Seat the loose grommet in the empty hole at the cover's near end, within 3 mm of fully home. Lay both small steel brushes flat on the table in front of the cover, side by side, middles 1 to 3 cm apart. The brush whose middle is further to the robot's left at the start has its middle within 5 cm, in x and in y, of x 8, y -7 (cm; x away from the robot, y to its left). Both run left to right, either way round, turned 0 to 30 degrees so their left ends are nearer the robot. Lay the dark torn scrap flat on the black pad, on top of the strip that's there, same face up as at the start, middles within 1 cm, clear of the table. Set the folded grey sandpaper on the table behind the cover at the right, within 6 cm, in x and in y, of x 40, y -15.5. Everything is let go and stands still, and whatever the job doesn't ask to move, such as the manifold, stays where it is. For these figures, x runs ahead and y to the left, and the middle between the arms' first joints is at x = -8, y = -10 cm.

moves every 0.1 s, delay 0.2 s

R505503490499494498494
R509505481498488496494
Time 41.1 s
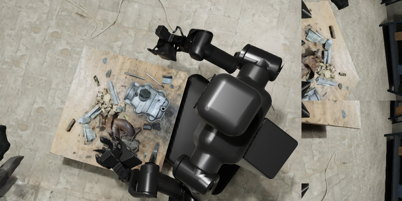C584 R502836366427560532540500592105e619797315 L450802233444559557572502569105e550794178

R514507474498484494489
R515508471498483493492e521487530
R516508471498482493488e519486532
R516508472498481493491
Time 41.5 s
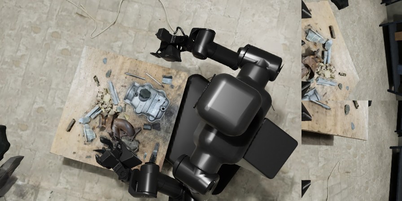C584 R507839355427567512518502598093e624794322 L450802233444559557572502569105e550794178

R516509471498487491483
R517509469498494489487
R515507466498502487477
R515506466498508486483
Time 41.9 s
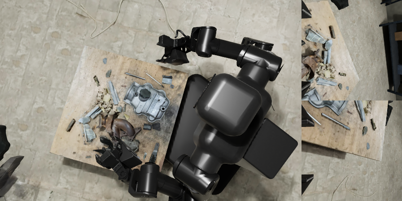C584 R514844344437578501505503600074e626792326 L450802233444559557572502569105e550794178

R506501475498505493489
R506501477498506493482
R513506475498509487484
R513506465496511486479
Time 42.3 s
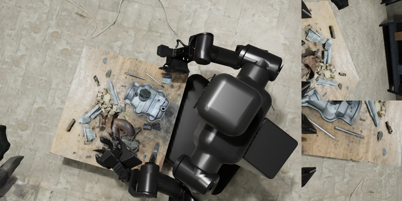C584 R520847335451587505517503599052e621796319 L450802233444559557572502569105e550794178

R510504468496512487487
R516506476496515485493e484503504
R520506476494518482500e480505487
R520505473492521481500e476506470
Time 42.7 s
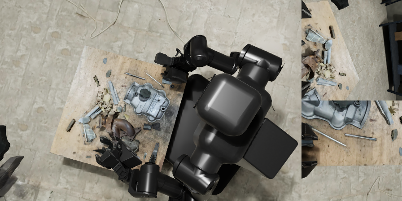C584 R523849325463593507528504596036e615798313 L450802233444559557572502569105e550794178

R520505470491522481500e482505470
R519506470491521482500e507493541
R518508473492518484500e513481583
R522511480496512484500e508476589
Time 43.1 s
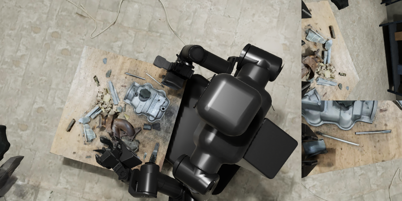C584 R526849317477597505548507588036e612797316 L450802233444559557572502569105e550794178

R521511488499506488500e501481560
R514508493500503492500e496486536
R506503493499503495500
R504502494499503496500
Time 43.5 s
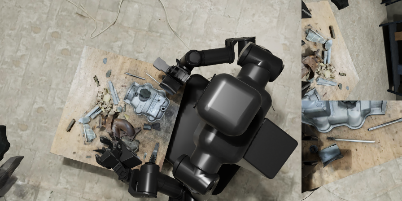C584 R532852311493600502560503580036e614792337 L450802233444559557572502569105e550794178

R504502494499503496500
R504502494499504496500e491491518
R504502495499504497500
R502501496500502498500
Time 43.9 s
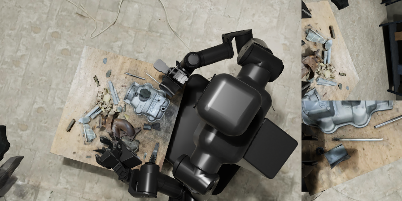C584 R533853308499600500565501576036e611789343 L450802233444559557572502569105e550794178

R501500497e494495509
hold
hold
hold
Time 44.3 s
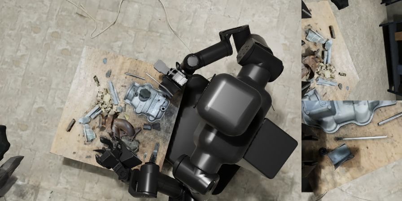C584 R534853308500600500566500575036e610788346 L450802233444559557572502569105e550794178

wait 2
R502508499500505500500
R504517498500509500500
R507525496499510499500
R506529496499509499500e503502495
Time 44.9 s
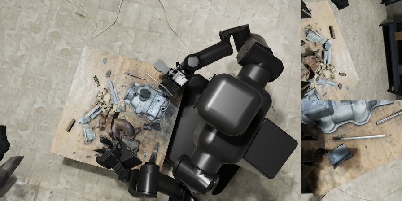C584 R534855308499600501570500571036e610788346 L450802233444559557572502569105e550794178

R505525498500505499500e498500500
R504520500
R501513502
R500508501
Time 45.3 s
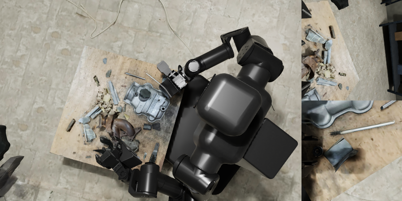C584 R535865306500600500576501565036e611789344 L450802233444559557572502569105e550794178

R499504500
R500503499
R500501500500500500463e496497506
R500501499500500500463e495496508
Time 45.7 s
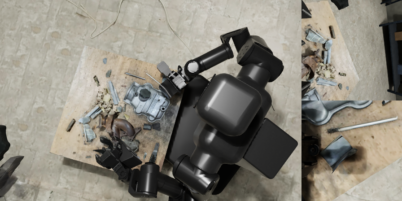C584 R535867307500600500576500565031e610789344 L450802233444559557572502569105e550794178

R500500501501500500475
R500499500500500500480
R500493500500500500480
R500487500500500500480
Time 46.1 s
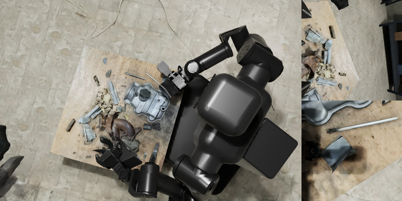C584 R536867306500600500576500565020e610788345 L450802233444559557572502569105e550794178

R499479501
R499474501e498491514
R499482501e497492512
R499493501
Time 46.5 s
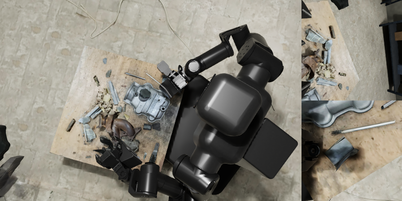C584 R535859306500600500576500565020e610787347 L450802233444559557572502569105e550794178

hold
hold
hold
R498496492500497499490
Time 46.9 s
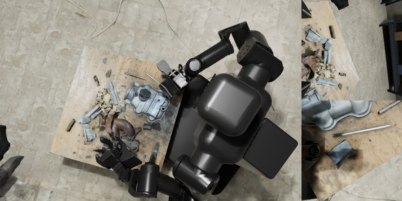C584 R535858306500600500576500566020e609786349 L450802233444559557572502569105e550794178

R495492484500494500490
R489487473499491501490
R487486469500489500490e473504496
R487487470500490500490e468499502
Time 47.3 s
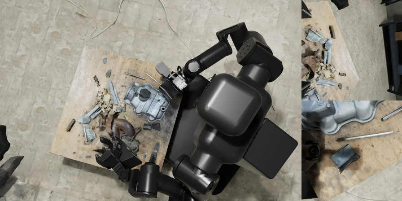C584 R534856301500600500571499570020e605787348 L450802233444559557572502569105e550794178

R486492471500491501490
R486497470500490501490
R487499469500490500490
R492500481501494500490e471494501
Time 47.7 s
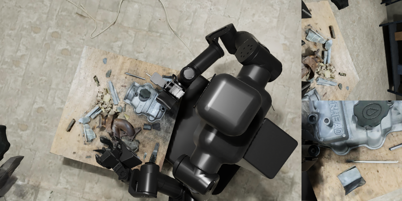C584 R528852287500600499559501580020e592787347 L450802233444559557572502569105e550794178

R493502486501495500490
R493505487501495500490
R493505485500495500490
R495505488500496500490e481494499
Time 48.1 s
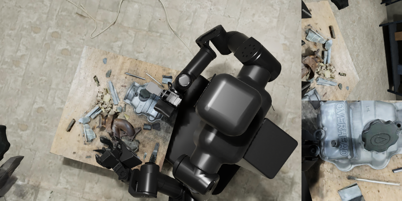C584 R525853281500600500553500585020e583786345 L450802233444559557572502569105e550794178

R496504491500497500490e480492503
R496503494501497501490
R497502494
R497503493500498500490
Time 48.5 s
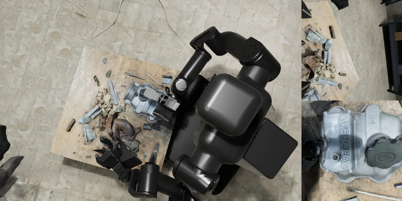C584 R524854277500600500550500587020e578785344 L450802233444559557572502569105e550794178

R497503493500497500490e482491502
R497503495e480489504
R497501500
hold
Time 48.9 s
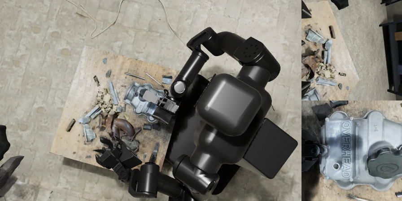C584 R523855274500600499547501588020e574784344 L450802233444559557572502569105e550794178

hold
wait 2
R501504500
R502507500
R502508500
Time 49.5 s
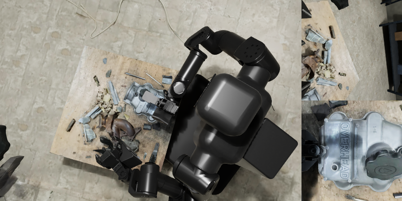C584 R523855274500600500547500588020e572782344 L450802233444559557572502569105e550794178

R502508500e491494502
R501508500e488492503
R499507502
R500506500
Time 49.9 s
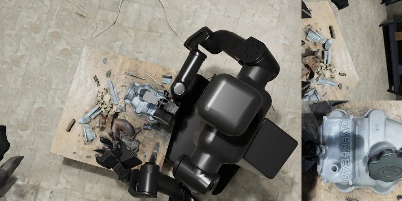C584 R523858274500600499548501588020e571782344 L450802233444559557572502569105e550794178

R500504500
R500503500
R500503500
R500503500
R501503501
R501503501
R501503501
R501503500
R501503500
R501503501
R501503501
R501503501
R501503500
R501502500500500500514
R501500501500500500508
R501491501500500500507
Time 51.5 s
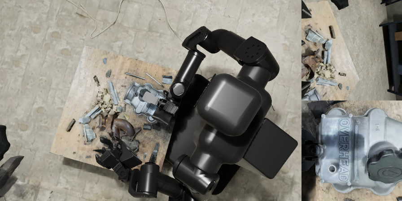C584 R523859274500600500547501588024e569780345 L450802233444559557572502569105e550794178

R501482501e492490508
R496485502e488487508
R492493506
R495500505501499500472
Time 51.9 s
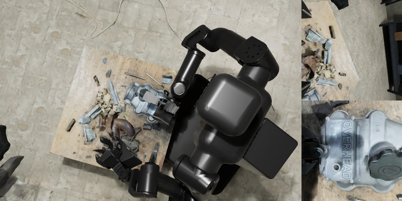C584 R523854274500600499547501588028e568778346 L450802233444559557572502569105e550794178

R498502502501500500472
R500504500500500500482e491493501
R500505500e490492501
R499505502
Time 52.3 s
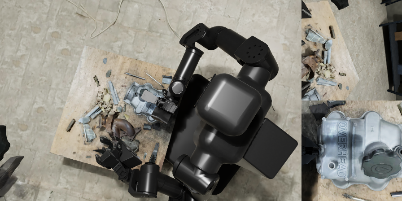C584 R522855275500600499547501588000e565776347 L450802233444559557572502569105e550794178

R500506502
R501507502
R501507503
R501504501e494496500
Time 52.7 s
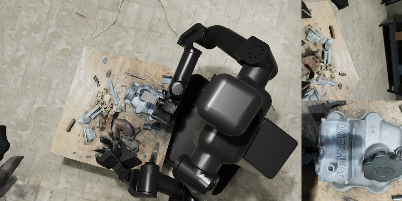C584 R522857275500600500547500588000e563775347 L450802233444559557572502569105e550794178

R501502500e494495501
hold
hold
R501502500
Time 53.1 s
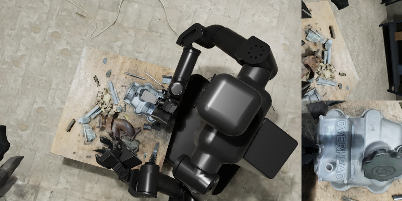C584 R522857275500600500547500588000e562774347 L450802233444559557572502569105e550794178

R501502500
R501502500
R501502500
hold
R501502500
R501502500
R501502500
R501502500
R499491503500500500514
R497480505500500501505
R484468518501498503505
R473462529502497505500
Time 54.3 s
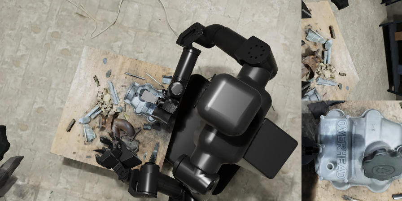C584 R522854276500600500547500589006e562772349 L450802233444559557572502569105e550794178

R469467534503498506506
R473474529502498505506e491469518
R476480527502497504500e491470516
R482485521502498504500
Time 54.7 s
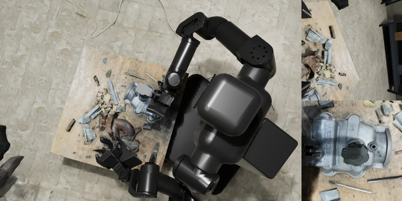C584 R511841287494600502543501590008e560763356 L450802233444559557572502569105e550794178

R482493522502499503509
R479497525501498503509
R474497532502499504506
R481497524502500503500
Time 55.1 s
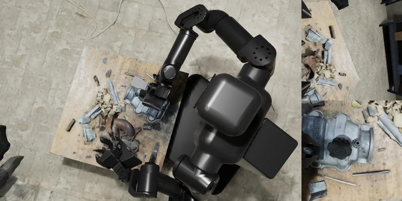C584 R504839296489599503539501592016e559756360 L450802233444559557572502569105e550794178

R482504522502499503507e496489503
R479511523501498503507e496492501
R477515531503498503505
R484511521502499502500
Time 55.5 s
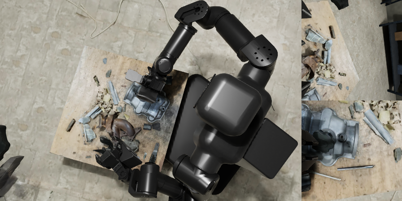C584 R496841305485599505537501593023e558753361 L450802233444559557572502569105e550794178

R487515518502499502500
R484520519502498503500
R484524523502498503500
R489519517
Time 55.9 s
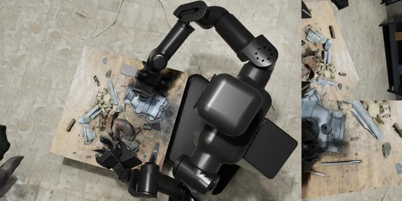C584 R489847313481598506535501594023e556752360 L450802233444559557572502569105e550794178

R492517513502499501500
R492515511501499502500
R493515510501499502500e501509495
R495513510
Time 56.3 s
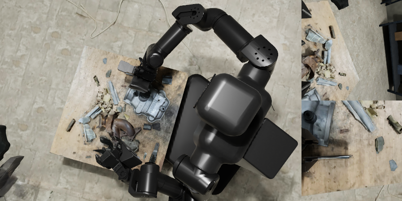C584 R485853317478597507534501594023e555754358 L450802233444559557572502569105e550794178

R496510505
R496507505500499501500
R496506504
R498507504
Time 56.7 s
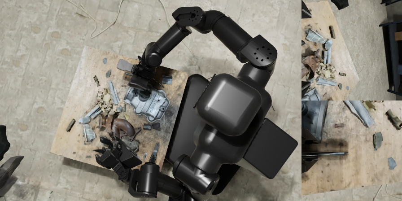C584 R483857321476597507533501594023e555756357 L450802233444559557572502569105e550794178

R498507504
R498507505501499500500
R499505503
R500502501
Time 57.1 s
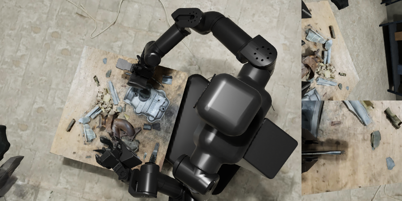C584 R481859322476597508532500595023e554756356 L450802233444559557572502569105e550794178

hold
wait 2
R502510500
R502518500500501500500
R504521500
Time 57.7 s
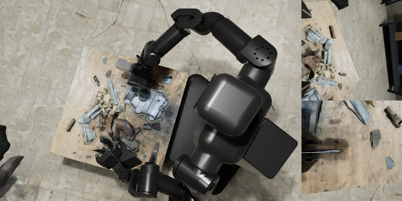C584 R481860323475597508532500595023e554757355 L450802233444559557572502569105e550794178

R503518499
R501511500
R501505500
R500501500500500500477
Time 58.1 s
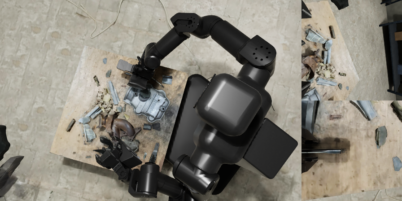C584 R482867322476597508533500595023e553760353 L450802233444559557572502569105e550794178

R500501500500500500477
R500500500500500500485e504505500
R500500500500500500495e504505501
R501492500500501500495
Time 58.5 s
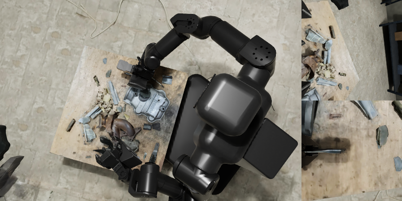C584 R482867322476597508532500595006e554760353 L450802233444559557572502569105e550794178

R501485501500500500495
R499473500
R497464501
R496474500
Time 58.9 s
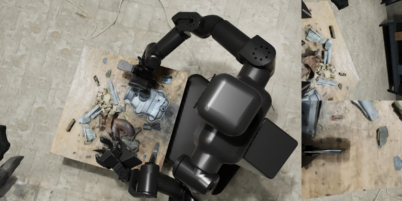C584 R483863322477597508533500595006e555759355 L450802233444559557572502569105e550794178

R496488500
R499498500
hold
hold
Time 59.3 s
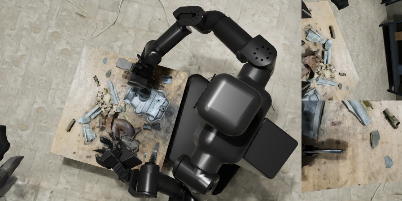C584 R482856322476597508532500595006e556756357 L450802233444559557572502569105e550794178

hold
hold
hold
R504490496500495500495
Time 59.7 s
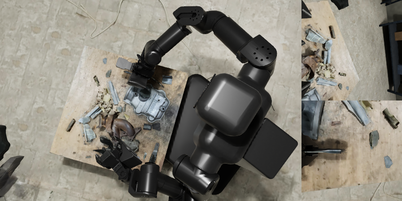C584 R482856322476597508532500595006e556756358 L450802233444559557572502569105e550794178

R508480491500490500495
R511470485500485501495
R514465482501481501495
R519468478501480501495
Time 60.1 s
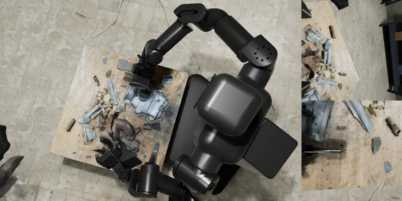C584 R485850319475597505521501598006e557752360 L450802233444559557572502569105e550794178

R521472476500480501495
R524481474500480500495
R524487473500481500495e503498503
R517493480500487500495e503503501
